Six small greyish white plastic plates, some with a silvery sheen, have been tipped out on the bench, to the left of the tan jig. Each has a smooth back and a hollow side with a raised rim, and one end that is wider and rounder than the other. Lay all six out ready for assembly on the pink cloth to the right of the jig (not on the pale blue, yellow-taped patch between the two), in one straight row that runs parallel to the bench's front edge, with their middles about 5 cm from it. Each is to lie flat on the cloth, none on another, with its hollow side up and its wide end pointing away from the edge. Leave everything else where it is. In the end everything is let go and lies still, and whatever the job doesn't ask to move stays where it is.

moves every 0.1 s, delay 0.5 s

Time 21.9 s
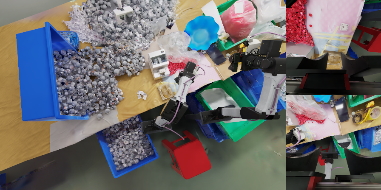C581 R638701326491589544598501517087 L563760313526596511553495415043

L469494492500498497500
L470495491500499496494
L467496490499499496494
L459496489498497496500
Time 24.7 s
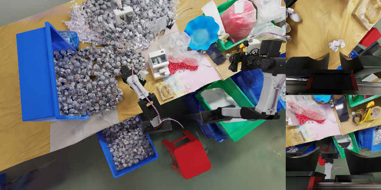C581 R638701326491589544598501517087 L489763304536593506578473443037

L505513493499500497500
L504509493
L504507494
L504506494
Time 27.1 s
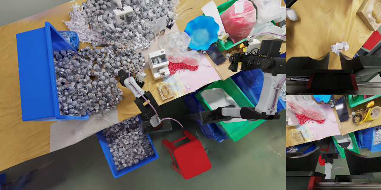C581 R638701326491589544598501517087 L489771303543590509576469443037

L503509499497500498500
L502509500497500498500
L502506501
L501503501
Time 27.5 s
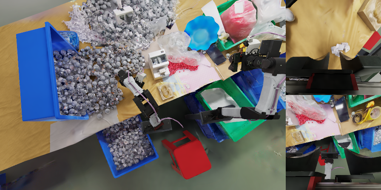C581 R638701326491589544598501517087 L489774303545589507575467443037

L501501502
L501501502
L501501502
L501501502
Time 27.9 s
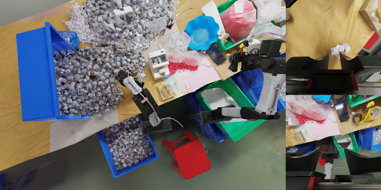C581 R638701326491589544598501517087 L490776302547588506574464444037

L500500502
L500500502
hold
hold
hold
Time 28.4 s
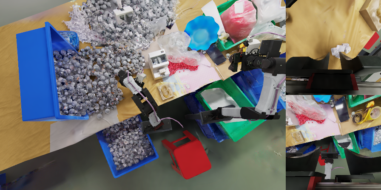C581 R638701326491589544598501517087 L490776302547588505574464444037

hold
hold
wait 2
L500500500500500500478
L500500500500500500478
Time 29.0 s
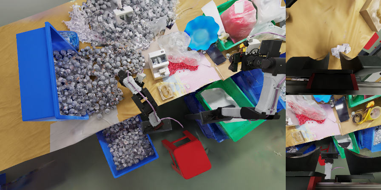C581 R638701326491589544598501517087 L490776303547588505575464444037

L499499501501500500487
L499499501501500501492
L500499501501501501492
L500499500501501500492
hold
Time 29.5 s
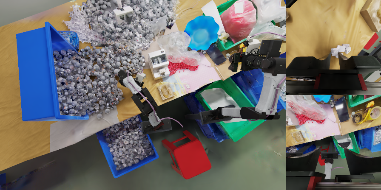C581 R638701326491589544598501517087 L490777303547588505575463445023

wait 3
L500494500501500501490
L500490500
L500483500503500502490
L499477500504500503490
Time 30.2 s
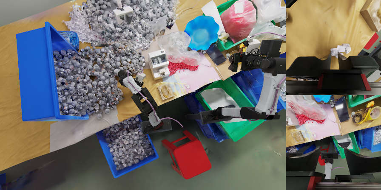C581 R638701326491589544598501517087 L489777303547588505574464444023

L499479500504500503490
L500486500503500502490
L501493499
L501495498
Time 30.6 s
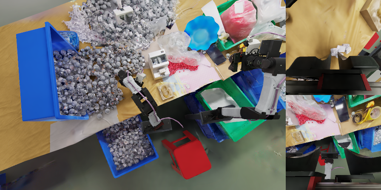C581 R638701326491589544598501517087 L490776303547588505574464444023

L501495498
L501495498
L501495498
L501497498
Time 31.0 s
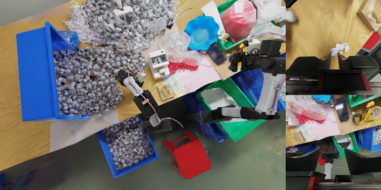C581 R638701326491589544598501517087 L489772303545589508575468442023

L501499499
hold
hold
hold
hold
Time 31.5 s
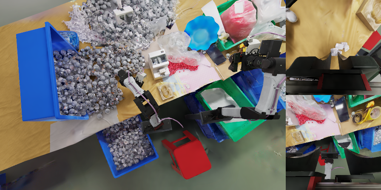C581 R638701326491589544598501517087 L489771303544589509575469442023

L505492500499498500490
L509485500
L521480504500493502490
L531479509501489503490
L536483508499487503490
L539489506498485502490
L541494505497483501490
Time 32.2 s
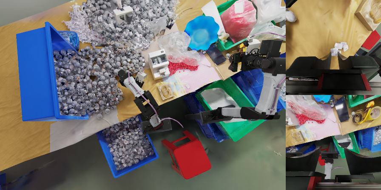C581 R638701326491589544598501517087 L490769302545589508575467443023

L544495504496482501490
L531496502496484501490
L530498502495484502490
L532500503496483503490
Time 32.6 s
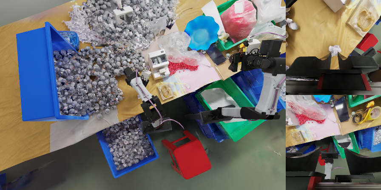C581 R638701326491589544598501517087 L500762305540591514580473447023

L539500504496482504490
L527500501496484503490
L526501502496483504490
L529503504496482505490
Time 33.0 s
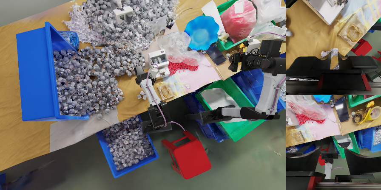C581 R638701326491589544598501517087 L513760306537591518586473457023

L537502505496482505490
L525502503497484504490
L524503504497483505490
L527504505498482506490
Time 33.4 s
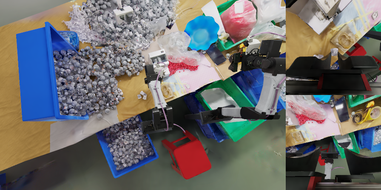C581 R638701326491589544598501517087 L525758308534592521591474467023

L535503507498481506490
L523503506498483506490
L523504509499482506490
L527504514501481506490
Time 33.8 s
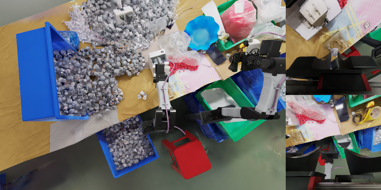C581 R638701326491589544598501517087 L536758309529593522594476477023

L536504517501481507490
L525503516501483506490
L525503518502482506490
L528504518502481506490
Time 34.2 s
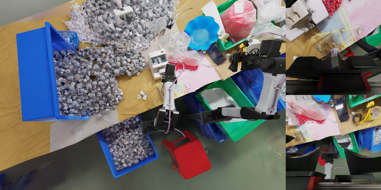C581 R638701326491589544598501517087 L547758308524594523597479488023

L538504519502481506490
L526504516502484506490
L525506516502483506490
L528507516502482507490
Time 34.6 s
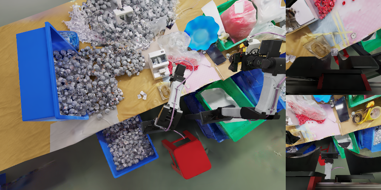C581 R638701326491589544598501517087 L560759309517596524598482500023

L538509517502482507490
L527508515503484506490
L526510516504483506490
L529511517504482506490
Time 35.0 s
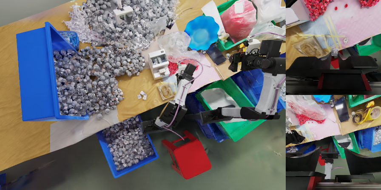C581 R638701326491589544598501517087 L570759311512596525598485510023

L535513517504483506490
L527514514503485506490
L519516514504487505490
L513518514504488505490
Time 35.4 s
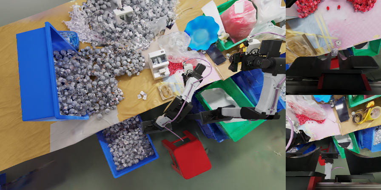C581 R638701326491589544598501517087 L582761313505597525597490523023

L511519513504490505490
L509519511504492505490
L507517510504493505490
L505512510504495504490
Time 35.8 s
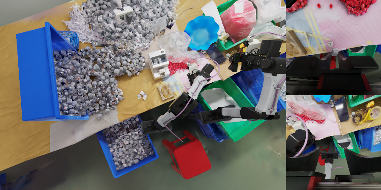C581 R638701326491589544598501517087 L592764314500597525594492533023

L503512511504496504490
L502513511504496504490
L501515510504497504490
L502516510504497503490
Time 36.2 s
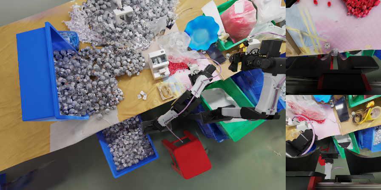C581 R638701326491589544598501517087 L595768314497597524593494537023

L500516509504498504490
L498516506503498505490
L497516505502498505490
L496515504502498505490
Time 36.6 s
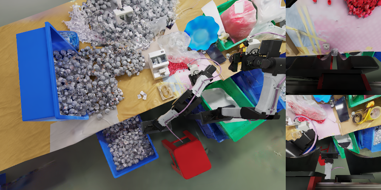C581 R638701326491589544598501517087 L595770315496597524592494539023

L496515504502498505490
L496515504502498505490
L496515504502498505490
L495513502501498505490
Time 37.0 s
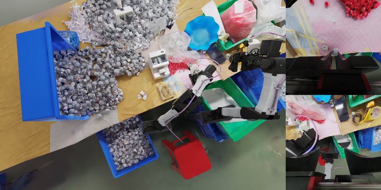C581 R638701326491589544598501517087 L596770316497597526592492539023

L497508501501498504490
L498503501
hold
hold
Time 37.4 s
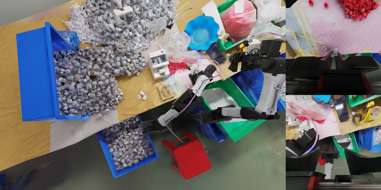C581 R638701326491589544598501517087 L596772317495596527592494539023

hold
hold
hold
L502502499
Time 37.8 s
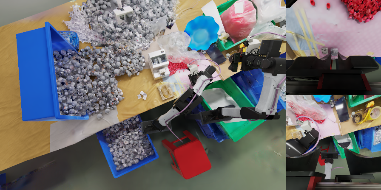C581 R638701326491589544598501517087 L595774317492596528591496541023

L503504499499499499490
L503506499
L503508499
L502506499
L502504498
L502502498
L502502498
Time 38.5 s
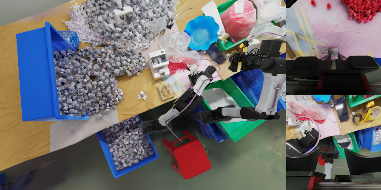C581 R638701326491589544598501517087 L596774317492596528591496541023

L502502498
L502502499
L501502498
L501501499
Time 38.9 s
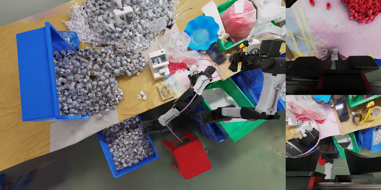C581 R638701326491589544598501517087 L596775317492596528591496542023

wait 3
L501500500499501500515
L501500500499501500515
L501499500500500500511
L501497501
L500497501
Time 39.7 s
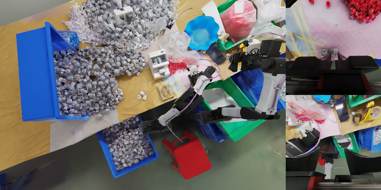C581 R638701326491589544598501517087 L596776317492596527591496542024

L501497501
L501497501
L501497501
L501492502
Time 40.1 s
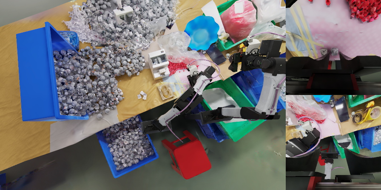C581 R638701326491589544598501517087 L596777316492596526591496542037

L501488502502500499500
L502482503503500498500
L502476503504500497500
L498469503504500496500
L495462504505500496500
L482462502503498496500
L470466501502497497500
L465474499500497498500
L457481497498496499500
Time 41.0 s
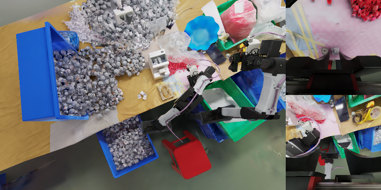C581 R638701326491589544598501517087 L595775316491596526591497542037

L455486495498496499500
L452487493497496499500
L451487493498496499500
L452487493498496498500
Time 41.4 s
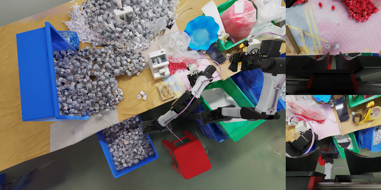C581 R638701326491589544598501517087 L589765315494596528590493544037

L452489492497497498500
L452491492497497498500
L452493490497497499500
L452494489497497499500
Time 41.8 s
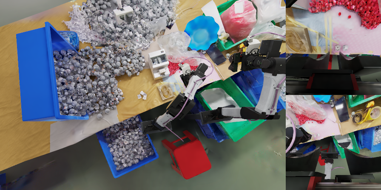C581 R638701326491589544598501517087 L577762314492597525587495549037

L453494489497498499505
L453494490497498499505
L453495489497498499500
L453496489497498498500
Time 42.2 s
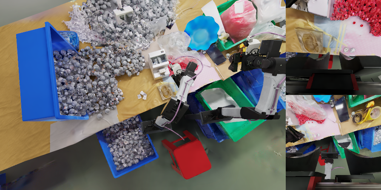C581 R638701326491589544598501517087 L560759313492597521583495555037

L454497488497498498500
L455498487497498498500
L455499487497499499500
L455499487498499499500
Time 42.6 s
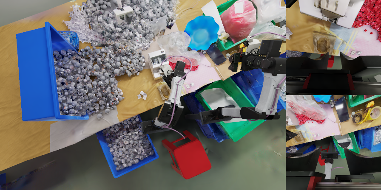C581 R638701326491589544598501517087 L547758311491598518580496559041

L455499487498499499500
L456500486497498498500
L456501486497498498500
L457502487497499498500
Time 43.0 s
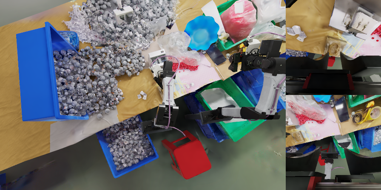C581 R638701326491589544598501517087 L532758309491599514577498564041

L457504487497499498500
L457507488497499498500
L459509490497499498500
L472506493
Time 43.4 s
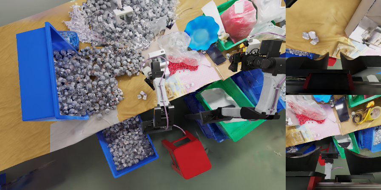C581 R638701326491589544598501517087 L515758307491599511572499569041

L479509495499501499500
L482511498
L481514497500500499500
L484515494
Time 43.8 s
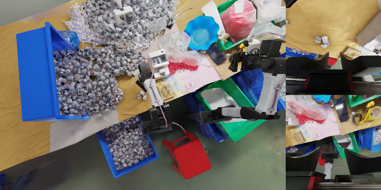C581 R638701326491589544598501517087 L501760302492600506569502573041

L488513493498499498500
L494514493
L498514493
L500514492
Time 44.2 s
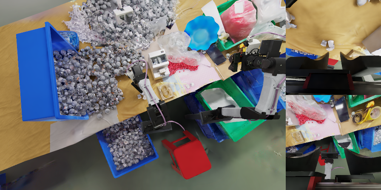C581 R638701326491589544598501517087 L496763302491599506569502573041

L501514492
L500514492
L500514493
L500511493
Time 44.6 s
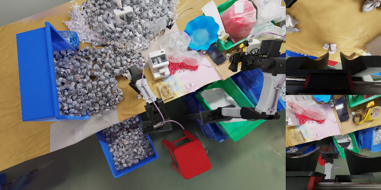C581 R638701326491589544598501517087 L494765302491599505569502573041

L500508493
L500506494
L500506494
L500506494
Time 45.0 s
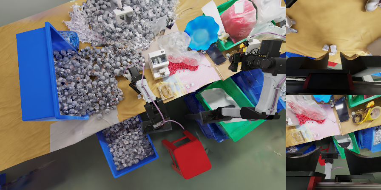C581 R638701326491589544598501517087 L494768302492600505569502573041

L500506494
L500504495
L499502498
hold
hold
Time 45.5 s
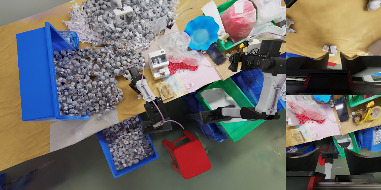C581 R638701326491589544598501517087 L494770301492600504569502573041

hold
hold
L500501499499501503500
L500502500497502505500
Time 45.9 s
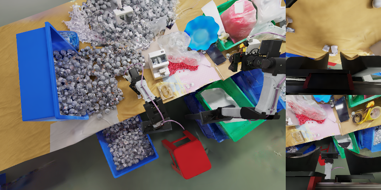C581 R638701326491589544598501517087 L494770300493600504568502573041

L501506499495503506500
L501508499494503506500
L501509499494502506500
L499506499496501506500
L499505500497500505500
L500506499497500503500
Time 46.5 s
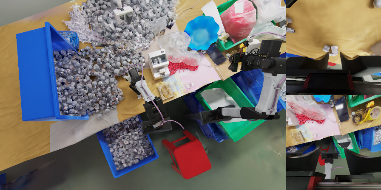C581 R638701326491589544598501517087 L494772300492600502569504572041

L501508499496500502500
L501507499497500502500
L500503500498500503500
L500500501499500503500
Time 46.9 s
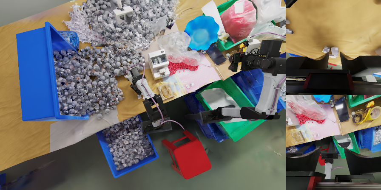C581 R638701326491589544598501517087 L494774299490599499570508570041

L500500501499500503500
L500500501499500503500
L500499501499500503500
hold
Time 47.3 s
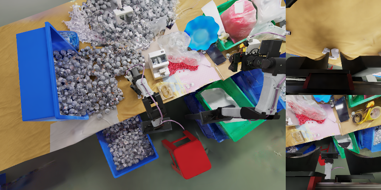C581 R638701326491589544598501517087 L494776299491599496571509570041

hold
hold
hold
hold
hold
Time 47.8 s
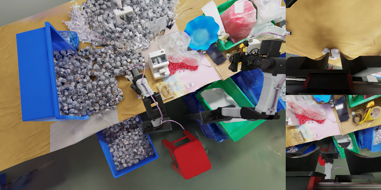C581 R638701326491589544598501517087 L494776299489599496571511570041

L501500501500500500473
L501500501500500500473
L500500501500500500485
L500500501500500500491
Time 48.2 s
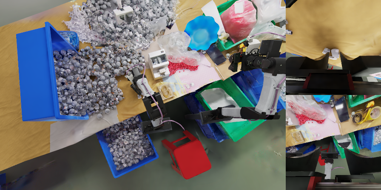C581 R638701326491589544598501517087 L494776299488599495570512570041

L500500501500500500491
L500500501500500500491
hold
hold
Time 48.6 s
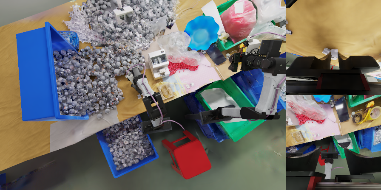C581 R638701326491589544598501517087 L494776299487599495570512570024

R494504499498501502500
R487508498497502504500
R480512498494506510495 L500495501501500500490
R475515497491509515495 L500490501502500500490
R472515498490512519491 L500484502504500501490
R469517498488513522494 L499478503506500502490
R467518498486513523491 L500470505508500501490
R467517498485513523494 L502464506509500500490
R467516498483513523492 L508461508512501494490
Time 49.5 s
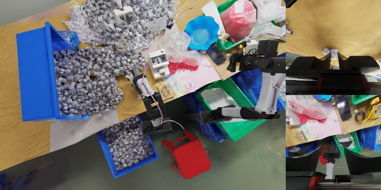C581 R635703325488590541599507513083 L494776299487599495570513570024

R468515498482512522495 L514459510516501488490
R469514498481512522492 L522459511519502483490
R469513497480512521495 L527459511521503481490
R470513496479512520492 L532461511522504479490
